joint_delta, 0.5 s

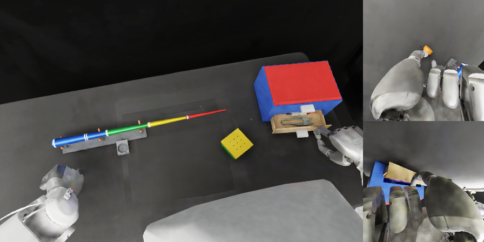R joints 0 -66 65 74 -123 -36 13, 386 -435 49, 46 20 -86, -89 9 -46, 0, tips -34 -91 189, -33 -95 188, -19 -77 100, 0 -79 94, 19 -84 81. L joints 59 -66 -3 99 -140 18 -23, 390 358 54, 12 48 -87, 97 -25 0, 34, tips -45 77 197, -42 118 197, -17 76 101, 2 78 95, 22 81 85. Camera 191 52 875, 38 -8 -92, -20 -98 0

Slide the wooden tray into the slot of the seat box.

R594574477401471509559500r500500500 L500500500500500500500502t500500500i500500500r500500500l500500500
